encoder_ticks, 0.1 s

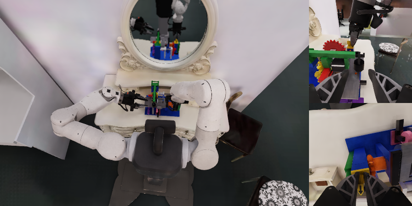R joints 57 -91 -72 -117 23 -9 19, 396 -113 144, 25 -4 -97, 21 98 1, 10. L joints -9 -18 34 -104 -68 -12 -49, 357 96 182, 2 -93 -37, -100 -3 2, 37. Camera -199 12 1242, 47 2 -88, 6 -100 1
2692,1015,1226,720,2315,1948,2270,10,1947,1842,2435,861,1278,1911,1488,37

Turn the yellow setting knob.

2683,1000,1241,736,2428,1988,2329,2,1947,1842,2435,861,1278,1911,1488,37
